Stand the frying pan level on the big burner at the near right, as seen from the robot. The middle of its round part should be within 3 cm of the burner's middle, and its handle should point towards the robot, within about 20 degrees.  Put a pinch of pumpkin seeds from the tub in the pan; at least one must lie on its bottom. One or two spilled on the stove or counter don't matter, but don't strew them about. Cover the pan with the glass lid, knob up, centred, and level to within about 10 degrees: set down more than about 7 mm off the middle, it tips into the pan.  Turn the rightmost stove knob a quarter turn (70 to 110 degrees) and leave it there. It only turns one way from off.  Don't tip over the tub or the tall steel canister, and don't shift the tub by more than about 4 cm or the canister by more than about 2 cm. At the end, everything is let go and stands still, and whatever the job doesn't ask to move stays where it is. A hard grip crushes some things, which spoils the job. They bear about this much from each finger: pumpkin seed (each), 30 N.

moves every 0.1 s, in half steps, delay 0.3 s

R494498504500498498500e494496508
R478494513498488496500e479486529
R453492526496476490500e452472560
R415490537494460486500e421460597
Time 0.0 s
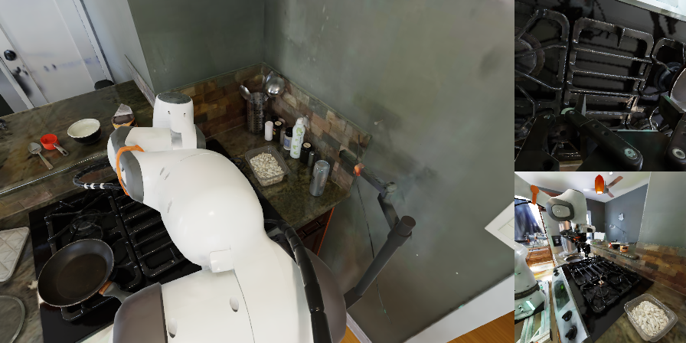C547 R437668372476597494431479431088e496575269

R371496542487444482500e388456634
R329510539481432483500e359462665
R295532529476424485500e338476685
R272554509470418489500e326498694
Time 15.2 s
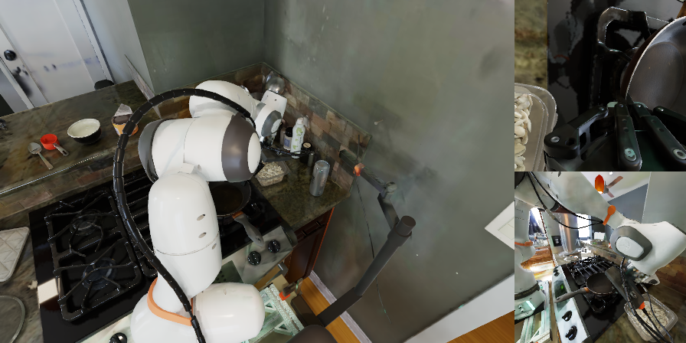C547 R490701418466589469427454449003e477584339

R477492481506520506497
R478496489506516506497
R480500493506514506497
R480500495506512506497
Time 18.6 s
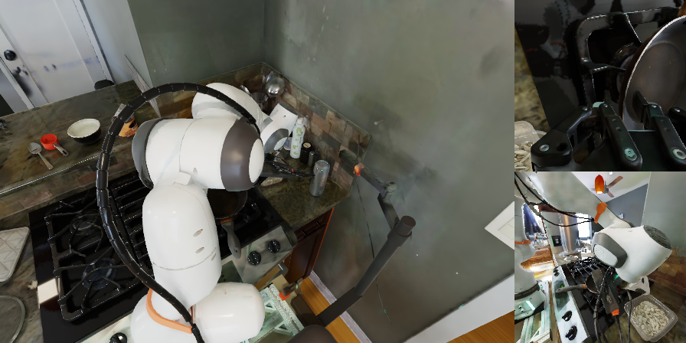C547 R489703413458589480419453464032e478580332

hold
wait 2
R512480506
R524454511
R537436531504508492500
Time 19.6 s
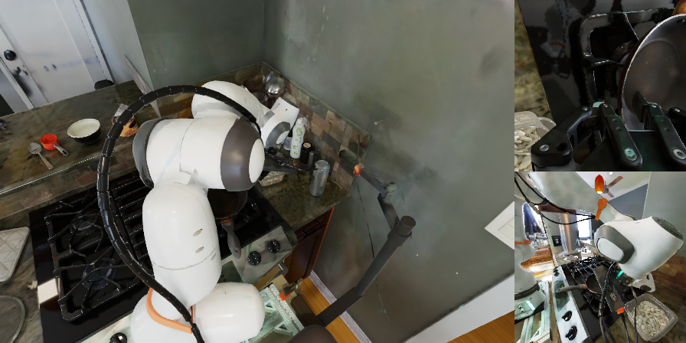C547 R492697417460590481418456464032e478580332

R514486574519540467500
R512494574519542465500
R512498572519542465500
R514502570519542467500
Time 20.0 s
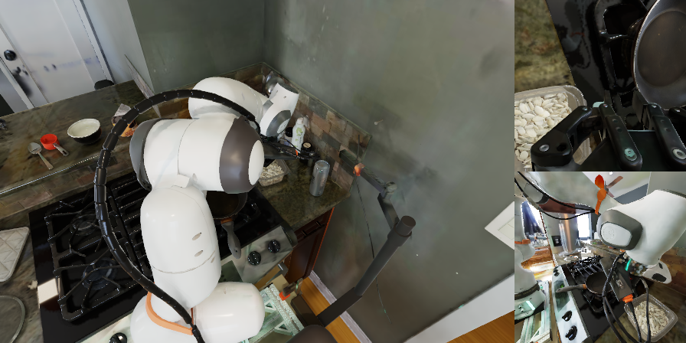C547 R496691429471595493408470475032e477579330

R516508568521542467500
R520518569521542467482
R522524569521542465482
R522532571521542465485
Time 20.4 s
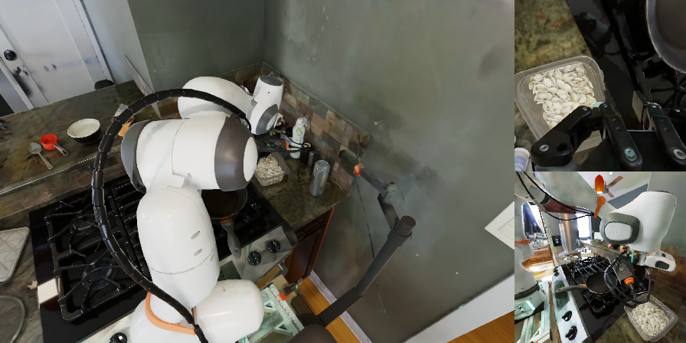C547 R498690441487599506401488491032e474579331

R520534571519540467494
R518528555515530478500
R518522553515526479500
R522516551515524479500
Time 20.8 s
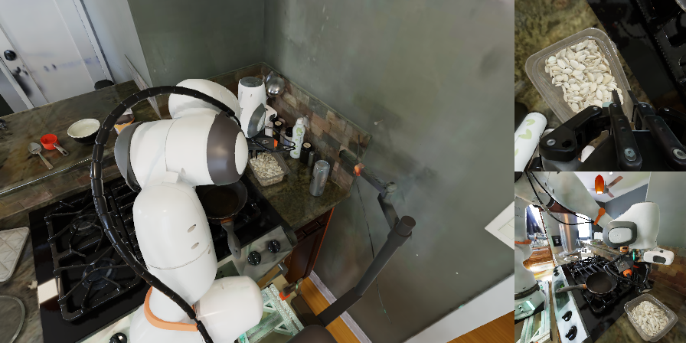C547 R499693450504599514400503508014e471581334

R522512549513524480500
R515512546513522484500
R513508536510516488500
R513506530510512490500
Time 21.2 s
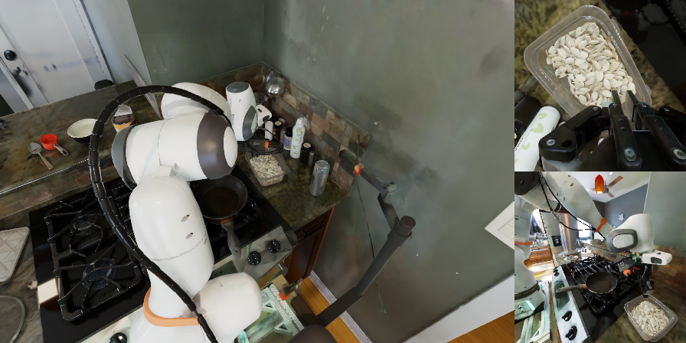C547 R501697456516597518403513521014e466585339

R515504528510512490500
R513504528510512490500
R511506528510512490500
R509506528510512490500
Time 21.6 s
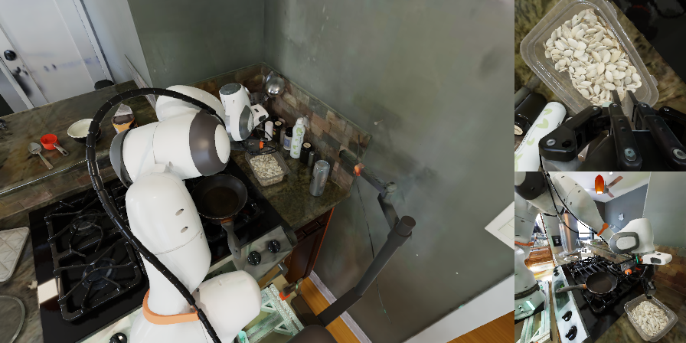C547 R502699461524595520406518528014e462588343

R511506526510510490500
R511504520508508494500
R508502514508506496500
R508498510506504498500
